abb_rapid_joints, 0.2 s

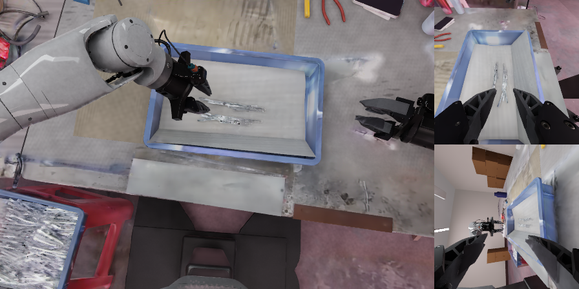R joints -42 -23 2 -59 108 47 69, 404 -289 199, 31 92 -23, -4 -23 -97, 78. L joints 27 -44 -6 -89 -30 24 -49, 415 52 148, 0 -58 -82, -100 0 0, 33. Camera 150 16 850, 23 0 -97, 10 -99 2
T_ROB_R: MoveAbsJ [-42.2,-23.2,2.5,-58.7,107.6,46.5,68.5], vmax, fine, tool0;
T_ROB_R: g_MoveTo 78.2;
T_ROB_L: MoveAbsJ [27.2,-43.9,-5.9,-89.0,-29.6,23.7,-49.4], vmax, fine, tool0;
T_ROB_L: g_MoveTo 33.0;

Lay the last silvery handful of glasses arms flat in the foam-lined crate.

Stop;
